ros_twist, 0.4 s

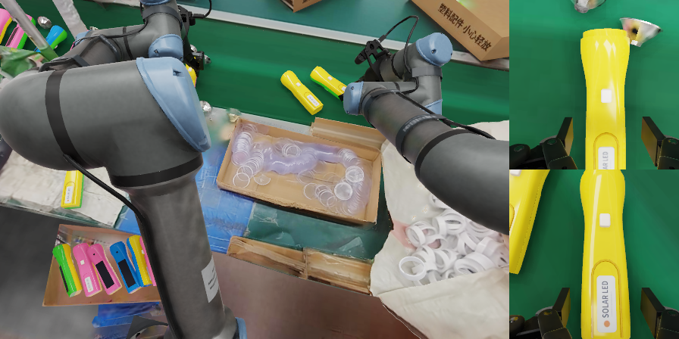R 830 -108 20, 26 42 -87, 85 -53 0, 64. L 783 413 42, 17 1 -99, 10 -100 1, 63. Camera 147 68 768, 42 8 -90, 20 -98 1

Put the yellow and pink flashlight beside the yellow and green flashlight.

right_twist: {linear: {x: -0.071, y: -0.109, z: 0.171}, angular: {x: 0.00, y: 0.00, z: 0.00}}
right_gripper: {position: 0.064}
left_twist: {linear: {x: 0.010, y: -0.001, z: -0.061}, angular: {x: 0.00, y: 0.00, z: 0.00}}
left_gripper: {position: 0.058}
